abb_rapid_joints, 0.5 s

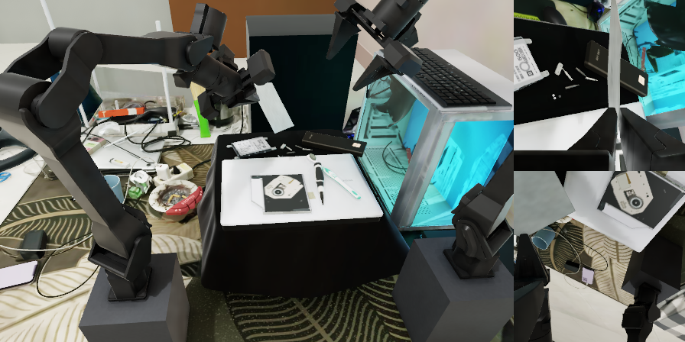R joints 34 84 105 -86 -23 104, 204 -88 308, 10 54 -83, -89 -33 -32, 86. L joints -29 79 62 -22 17 -36, 324 67 202, 49 -63 -60, -22 -76 61, 1. Camera -363 105 518, 80 -5 -60, -7 -100 -1
T_ROB_R: MoveAbsJ [34.2,83.7,104.9,-86.2,-23.4,104.2], vmax, fine, tool0;
T_ROB_R: g_MoveTo 86.0;
T_ROB_L: MoveAbsJ [-29.4,79.1,61.9,-22.0,17.4,-35.8], vmax, fine, tool0;
T_ROB_L: g_MoveTo 1.1;

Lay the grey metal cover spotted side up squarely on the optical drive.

T_ROB_L: MoveAbsJ [-41.1,52.4,36.5,-8.2,14.9,-6.1], vmax, fine, tool0;
T_ROB_L: g_MoveTo 0.0;
